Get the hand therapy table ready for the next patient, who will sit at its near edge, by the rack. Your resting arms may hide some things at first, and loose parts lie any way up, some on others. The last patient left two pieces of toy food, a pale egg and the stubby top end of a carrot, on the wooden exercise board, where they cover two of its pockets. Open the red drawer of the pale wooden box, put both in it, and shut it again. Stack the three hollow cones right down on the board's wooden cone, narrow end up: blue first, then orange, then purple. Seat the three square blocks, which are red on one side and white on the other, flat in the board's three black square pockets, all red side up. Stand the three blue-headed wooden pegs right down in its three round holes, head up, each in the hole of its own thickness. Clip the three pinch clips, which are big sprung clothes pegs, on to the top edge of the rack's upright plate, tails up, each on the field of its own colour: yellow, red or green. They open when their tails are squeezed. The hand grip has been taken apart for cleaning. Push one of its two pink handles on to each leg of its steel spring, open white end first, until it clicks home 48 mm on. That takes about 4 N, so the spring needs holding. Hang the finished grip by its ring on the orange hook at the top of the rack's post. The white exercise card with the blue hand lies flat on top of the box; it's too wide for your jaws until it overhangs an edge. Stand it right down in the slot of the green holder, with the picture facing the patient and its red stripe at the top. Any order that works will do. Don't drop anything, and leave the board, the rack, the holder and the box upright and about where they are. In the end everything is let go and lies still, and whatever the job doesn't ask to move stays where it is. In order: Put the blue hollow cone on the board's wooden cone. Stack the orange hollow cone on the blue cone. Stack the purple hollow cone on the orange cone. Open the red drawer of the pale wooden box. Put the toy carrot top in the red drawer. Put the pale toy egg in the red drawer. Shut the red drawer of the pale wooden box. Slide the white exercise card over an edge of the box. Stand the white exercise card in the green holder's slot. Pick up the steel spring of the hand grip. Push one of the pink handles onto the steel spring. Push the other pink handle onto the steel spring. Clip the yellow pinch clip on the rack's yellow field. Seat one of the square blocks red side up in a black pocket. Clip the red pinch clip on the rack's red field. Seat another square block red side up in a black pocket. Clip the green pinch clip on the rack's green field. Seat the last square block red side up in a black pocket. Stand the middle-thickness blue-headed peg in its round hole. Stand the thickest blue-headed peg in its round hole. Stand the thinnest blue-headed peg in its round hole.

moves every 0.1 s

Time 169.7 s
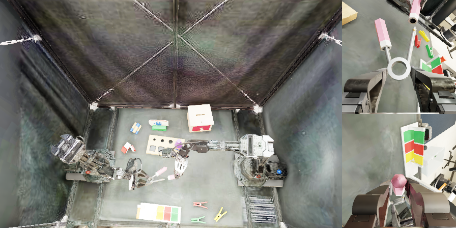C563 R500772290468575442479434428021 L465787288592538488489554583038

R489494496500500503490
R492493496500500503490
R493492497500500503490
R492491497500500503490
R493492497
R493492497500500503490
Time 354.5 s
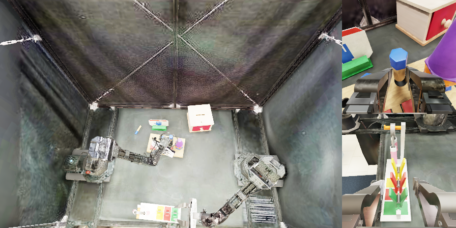C563 R497772247414551509511500599046 L494793354547547575416498554021

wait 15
L500502499
L500505496499500501490
L500508495497500502490
L500508495497500502490
L501506496
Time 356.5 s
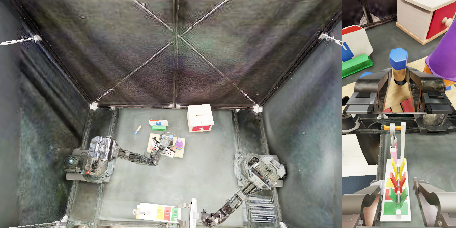C563 R497772247414551509511500599046 L494794353546548574416498554021

L500505497
L500505497
L500505497
L501504497
L500504498
L499504499
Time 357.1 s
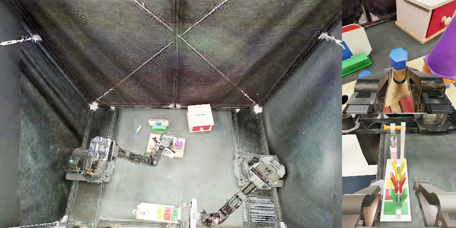C563 R497772247414551509511500599046 L494794353546549574416498554021

L500503499
L500502499
hold
L500502501
hold
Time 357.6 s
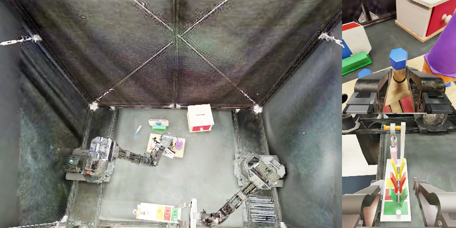C563 R497772247414551509511500599046 L494795353546549574416498554021

L501503501
L500506501
L500508501
L500508501
L500508501
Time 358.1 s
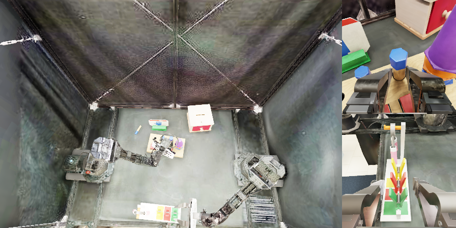C563 R497772247414551509511500599046 L495798353546549574416497554021

L499508502
L499506501
L499503501
L499501501
hold
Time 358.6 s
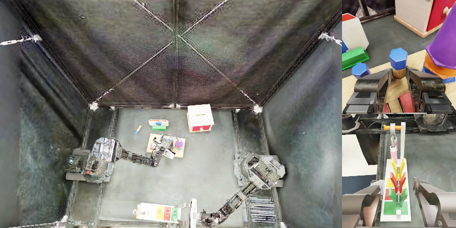C563 R497772247414551509511500599046 L495799353546549574416497554021

hold
hold
L499500501500500500516
L499500502501500500516
L499500501501500500513
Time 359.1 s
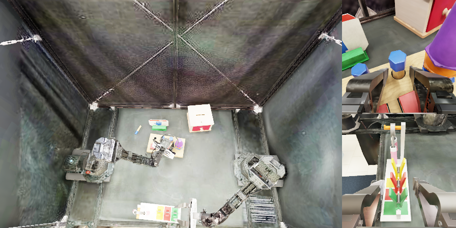C563 R497772247414551509511500599046 L495799353547549574416498555035

hold
hold
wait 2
L496496497
L495491494
L491480488
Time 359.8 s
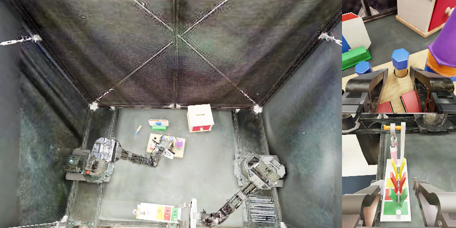C563 R497772247414551509511500599046 L493798352545549574416497554036

L489468483
L490453488499501494489
L493443495499500489489
L487439506500502486494
L481440512502504485500
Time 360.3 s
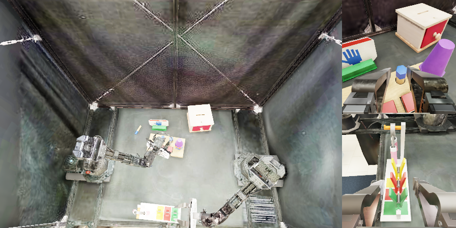C563 R497772247414551509511500599046 L489778349553543573417507555026

L471447519503504485500
L463455525504504487500
L461469526504502491500
L463481523504501494500
L466488521503500496500
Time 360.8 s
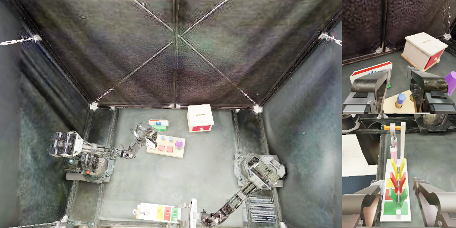C563 R497772247414551509511500599046 L474762359561530573421519558026

L466495521502499498500
L465502521502497499500
L466505521502497500500
L466511521502497503500
L467515520501497504500
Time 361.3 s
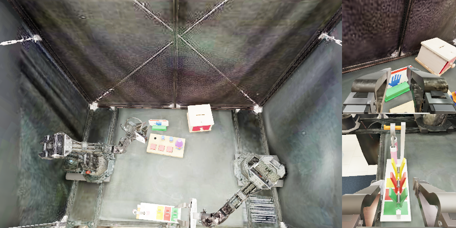C563 R497772247414551509511500599046 L459763369558528576419518555026

L468518519500496505500
L471525517499496507500
L473529516498497508500
L475532514497497509500
L478538511495498511500
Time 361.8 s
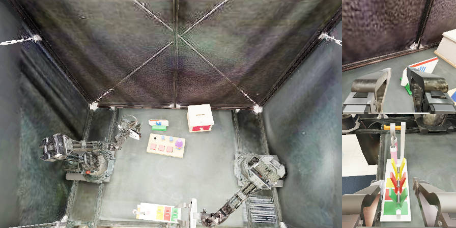C563 R497772247414551509511500599046 L447774376551534579414512550026

L481542508494499512500
L483543507493499512500
L486542504493499513500
L489539501494499512500
L492534498495499510500
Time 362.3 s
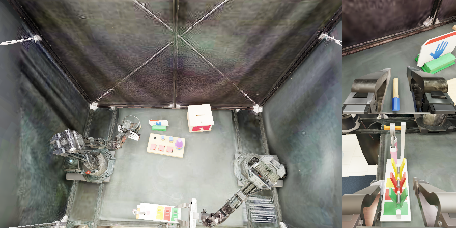C563 R497772247414551509511500599046 L441790378543549576413502549026

L493528499496499508500
L494522499496499507500
L496517500498499504500
L497514500
L498511500
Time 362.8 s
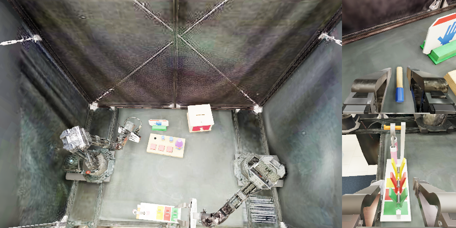C563 R497772247414551509511500599046 L439798377540554574412498548026

L497511499
L497510499
L495511497
L496511498
L495509498
